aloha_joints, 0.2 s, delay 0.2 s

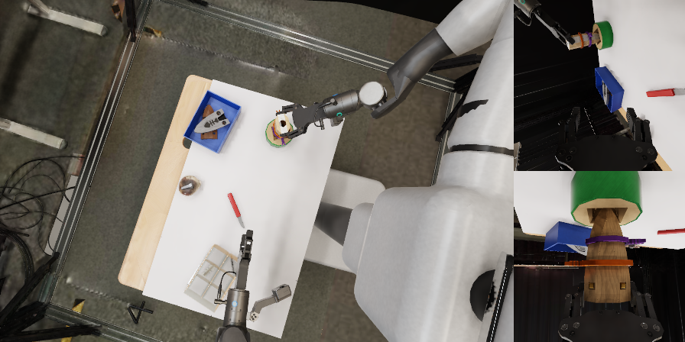R joints 70 98 -132 -128 -125 17 16, 303 -262 166, 77 37 -53, -43 90 0, 59. L joints -33 68 68 -103 64 -38 20, 323 84 194, 12 -92 -36, 13 38 -92, 68. Camera 325 -62 927, 2 -6 -100, -97 -25 -1
[-0.583, 1.193, 1.189, -1.796, 1.116, -0.657, 0.356, 0.94, 1.222, 1.715, -2.306, -2.241, -2.176, 0.300, 0.286, 0.81]

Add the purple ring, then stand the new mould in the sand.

[-0.583, 1.193, 1.189, -1.796, 1.116, -0.657, 0.356, 0.94, 1.122, 1.660, -2.243, -2.207, -2.174, 0.343, 0.318, 0.25]
